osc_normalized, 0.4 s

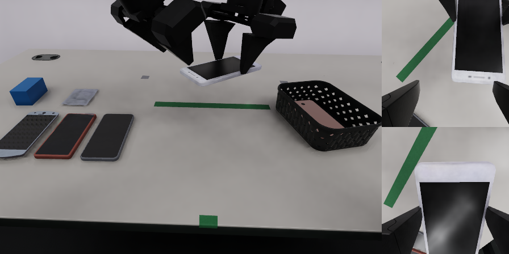R 326 -56 145, -8 12 -99, -83 -56 0, 70. L 293 47 171, 30 -41 -86, -80 -61 1, 78. Camera -100 10 302, 81 1 -59, 2 -100 1

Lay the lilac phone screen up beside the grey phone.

[-0.005, 0.021, 0.000, -0.008, -0.002, -0.027, -0.49, -0.048, -0.079, 0.018, -0.017, -0.018, -0.069, -1.00]
